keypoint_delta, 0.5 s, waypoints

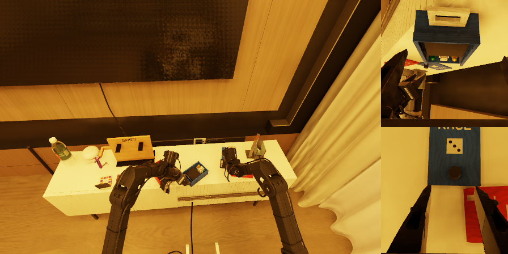R 238 911 615, 11 70 71, 99 1 -16, 43. L -29 886 508, 43 83 36, -66 1 75, 100. Camera 965, 1 71 71, 100 -1 0

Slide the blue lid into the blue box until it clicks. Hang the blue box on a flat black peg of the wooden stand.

R500501499505499500496499501 L523509508503500504504500493
